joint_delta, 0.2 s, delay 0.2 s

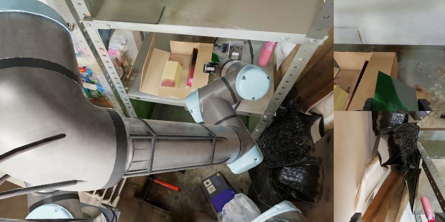R joints 44 -126 110 -94 -71 -41, 375 -373 421, 47 0 -88, 1 100 0, 88. L joints 33 -65 110 -151 -43 123, 604 -15 120, 70 25 -67, 19 -97 -16, 58. Camera 66 -5 744, 46 19 -87, 21 -97 -10

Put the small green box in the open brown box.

L628531563208499630459
